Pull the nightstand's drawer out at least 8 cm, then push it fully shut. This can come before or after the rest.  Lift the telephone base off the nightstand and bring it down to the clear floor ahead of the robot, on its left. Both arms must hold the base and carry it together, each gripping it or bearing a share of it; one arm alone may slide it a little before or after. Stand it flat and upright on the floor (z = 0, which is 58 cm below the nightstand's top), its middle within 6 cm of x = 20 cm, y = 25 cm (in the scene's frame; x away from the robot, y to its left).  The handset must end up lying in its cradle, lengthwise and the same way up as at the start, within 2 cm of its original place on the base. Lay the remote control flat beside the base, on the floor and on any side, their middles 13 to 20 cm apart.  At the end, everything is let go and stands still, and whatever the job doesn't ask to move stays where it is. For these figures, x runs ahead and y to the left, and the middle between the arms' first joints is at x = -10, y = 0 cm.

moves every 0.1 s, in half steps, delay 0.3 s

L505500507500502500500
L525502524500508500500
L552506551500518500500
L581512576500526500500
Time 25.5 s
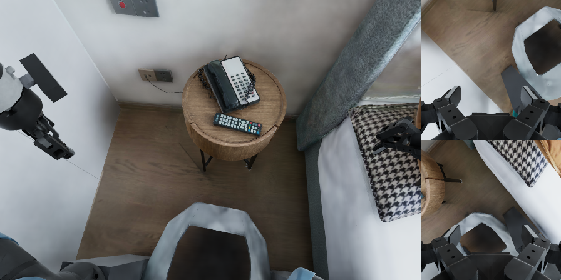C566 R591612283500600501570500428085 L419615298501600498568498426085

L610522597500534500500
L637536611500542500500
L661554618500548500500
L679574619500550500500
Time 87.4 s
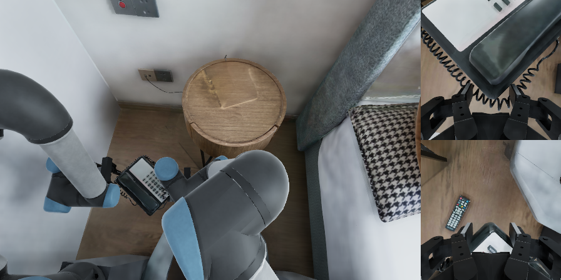C566 R458754303494600498505498400052 L399751312533594503507500400052

R476518513503498506500 L501530496500500498500
R476518513503498506500 L501530496
R478520512505496505500 L503532495500498498500
R478514512505498505500 L503526495
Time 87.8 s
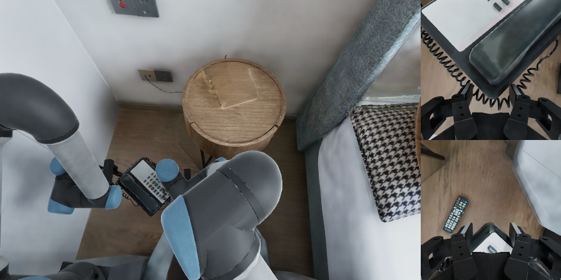C566 R458760303494600497506498400052 L399756311533594503507500400052

R478512512505498505500 L503526495
R476514511 L503526495
R476518511503496506500 L503530495
R476520513503496506500 L503530493500498498500
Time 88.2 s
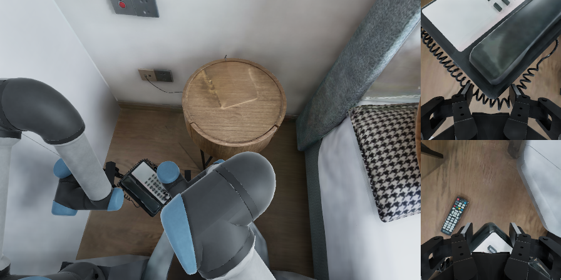C566 R458766303493600498507498400052 L399762311533594503508500400052

R476518513503496506500 L503532493
R476518513503498506500 L503532493
R476516513503498506500 L503532495
R476512513505498505500 L503524495
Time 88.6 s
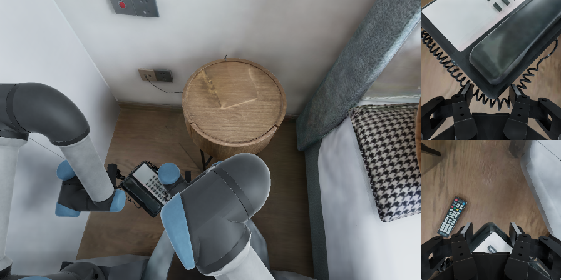C566 R457771303494600497509498400052 L399767311533594504509501400052

R476512513505496505500 L503524495500498498500
R476514513505496505500 L503526493
R476518513503496506500 L503532493
R476518513503498506500 L505532493500498498500
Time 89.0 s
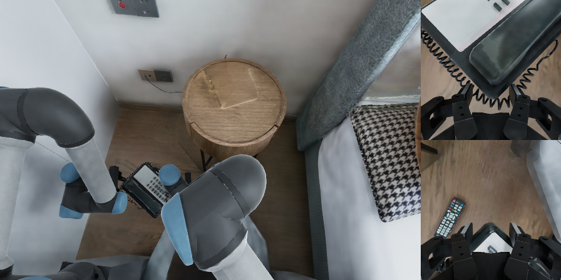C566 R457777303494600497509498400052 L398773310533594504510501401052

R478518512503496506500 L505532493
R478518512503496506500 L505530493
R476518515503496506500 L505530495500498498500
R476512513503498506500 L505524495
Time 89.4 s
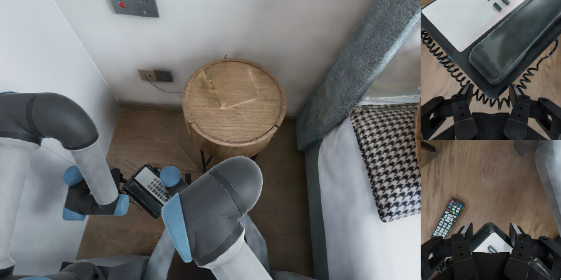C566 R457783303494600497511498401052 L398779309533594505512501401052

R478512514505496505500 L505524495
R480512512505496505500 L509524492499498496500
R482518512503494506500 L508530490499496496500
R482518512503494506500 L510530488500494498500
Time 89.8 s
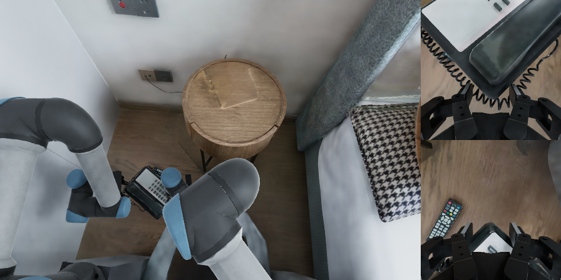C566 R457788304494600497513498401052 L398784308533594505514501401052

R482518512503494506500 L510530490
R482518512503494506500 L510528490500496498500
R482518512503494506500 L511528492
R480510512503496506500 L509522492500496498500
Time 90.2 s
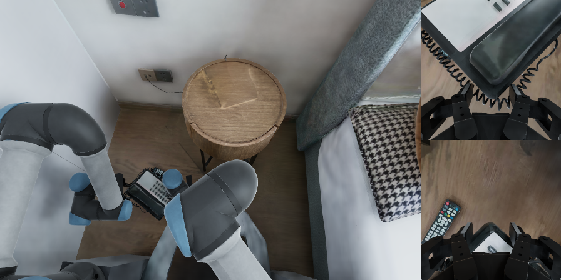C566 R458793304494600497516498401052 L398790307533594506516500401052

R482510512503496506500 L511522492
R484512511503494506500 L513522492500496498500
R486518511503492506500 L514526489499496496500
R486516511503494506500 L514528489500494498500
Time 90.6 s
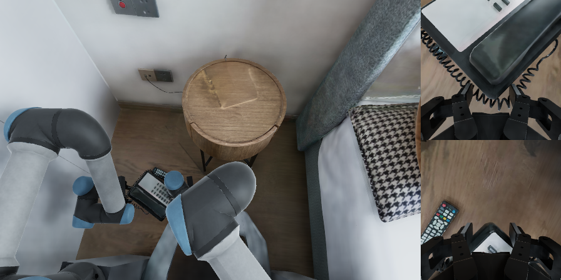C566 R458799304494600497518498402052 L399795305532594507519500402052

R486516511503494506500 L514528489500494498500
R486518511503494506500 L514528489
R486518511503492506500 L514526489502496498500
R483510509503494506500 L513520493502496498500
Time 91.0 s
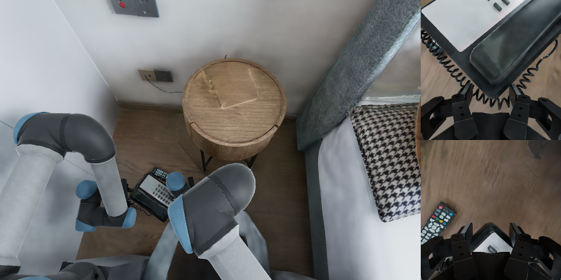C566 R459804304494600496522498402052 L400800303532594507523500403052

R483510509503496506500 L513520493
R483514509503496506500 L513522493500496498500
R485520509503494506500 L515526493
R485518509503494506500 L515528491500496498500
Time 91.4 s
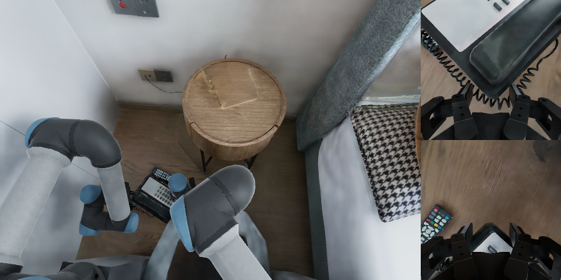C566 R461809304494600496525498403052 L401805301532594509526500403052

R483516509503494506500 L513528493
R483518507503496506500 L513528493502496498500
R483518509503494506500 L513526493
R483512509503496506500 L513520495502496498500
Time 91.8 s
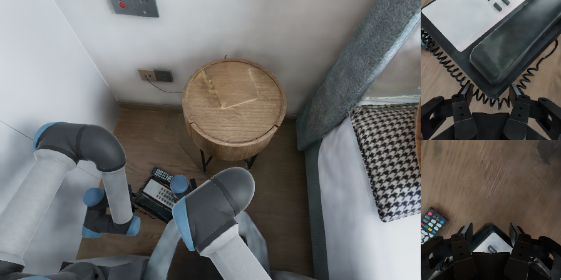C566 R462814303494600496528498404052 L403810299532594509528500404052

R483510509503496506500 L514518497
R483510507503498506500 L512520498
R483512507503496506500 L512522498
R481510508503496506500 L512520498502498498500
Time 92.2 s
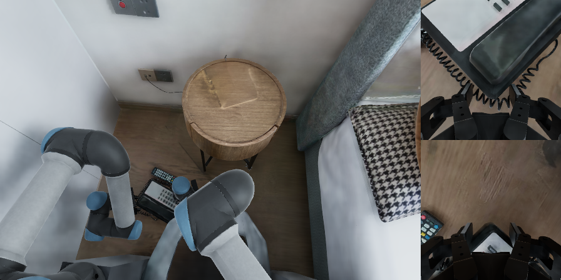C566 R463819303494600496530498405052 L404816297532594510531500405052

R481508510503498506500 L512516500
R481508510 L510516500
R481504510503498506500 L511512502
R481504510 L510512500
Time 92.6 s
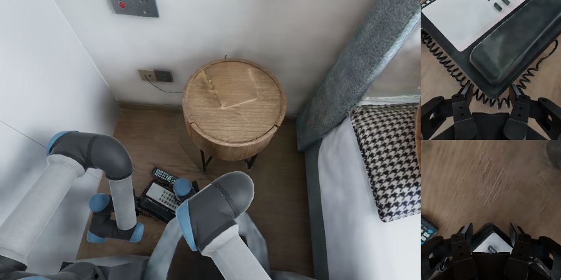C566 R464823302494600496531498405052 L405819296532594511532500405052

R481502510 L510510500
R479500510 L509510502
R479498510 L509508502500500498500
R479496510 L509506502
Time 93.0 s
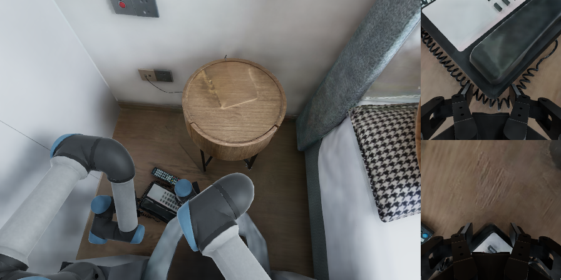C566 R465826302494600496532498405052 L406822296532594511533500405052

R479496510503498504500 L509506502
R479496510 L509504502
R480496512 L509504502
R479494510503498506500 L509504502
